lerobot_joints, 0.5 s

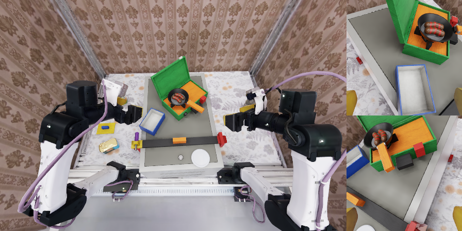R joints 1 53 92 -82 -33 -5, 167 -206 376, 58 57 -58, 49 -81 -30, 93. L joints -22 58 91 -71 19 -1, 208 178 378, 61 -54 -58, -53 -82 21, 93. Camera -108 3 845, 50 3 -87, 0 -100 -3
{"right_j1.pos": 1.5, "right_j2.pos": 53.2, "right_j3.pos": 92.1, "right_j4.pos": -82.5, "right_j5.pos": -32.7, "right_j6.pos": -5.3, "right_grip.pos": 100, "left_j1.pos": -22.1, "left_j2.pos": 57.5, "left_j3.pos": 91.2, "left_j4.pos": -70.8, "left_j5.pos": 18.6, "left_j6.pos": -0.9, "left_grip.pos": 100}

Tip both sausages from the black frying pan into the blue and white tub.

{"right_j1.pos": 5.6, "right_j2.pos": 50.2, "right_j3.pos": 88.8, "right_j4.pos": -77.7, "right_j5.pos": -34.6, "right_j6.pos": -1.5, "right_grip.pos": 100, "left_j1.pos": -27.4, "left_j2.pos": 55.9, "left_j3.pos": 88.8, "left_j4.pos": -63.7, "left_j5.pos": 16.0, "left_j6.pos": -4.2, "left_grip.pos": 100}
